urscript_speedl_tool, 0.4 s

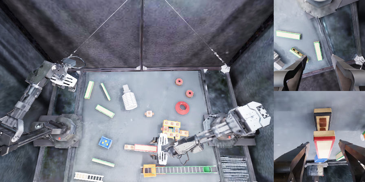R 63 996 78, -50 86 5, -9 1 -100, 55. L -383 820 373, -1 100 0, -94 -1 34, 55. Camera 1056, -2 92 40, 100 2 0

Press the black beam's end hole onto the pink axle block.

speedl(in_tool([0.003, 0.001, 0.002, -0.01, 0.01, 0.01]), a=5) # right
rq_move(255) # right
speedl(in_tool([0.000, 0.000, 0.000, 0.00, 0.00, 0.00]), a=5) # left
rq_move(14) # left
